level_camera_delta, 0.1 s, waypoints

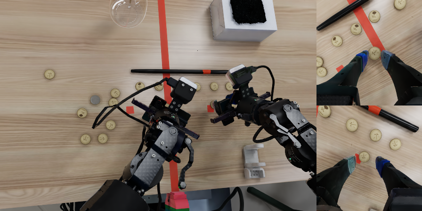R 323 668 174, -18 91 37, 90 0 44, 33. L 176 666 149, 24 84 48, 89 0 -45, 23. Camera 701, 22 95 22, 97 -23 0

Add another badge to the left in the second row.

R527485497502511500500 L549498505501512498488
